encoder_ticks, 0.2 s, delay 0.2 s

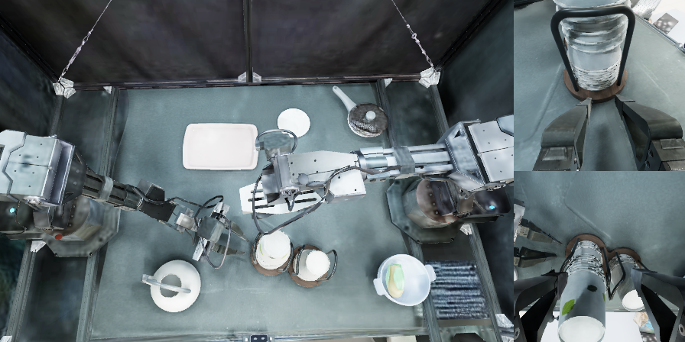R joints 4 13 -17 0 97 92, -43 -53 228, 2 -6 -100, 7 -100 6, 61. L joints -2 19 51 27 -47 -10, -92 35 42, -37 -83 -42, -92 40 1, 26. Camera -175 9 838, 34 -2 -94, -4 -100 1
2096,2197,1849,2049,3146,3090,61,2026,2261,2633,2351,1510,1932,26

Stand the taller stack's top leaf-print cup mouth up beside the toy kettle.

2112,2229,1796,2072,3149,3108,61,2025,2286,2592,2355,1518,1931,26
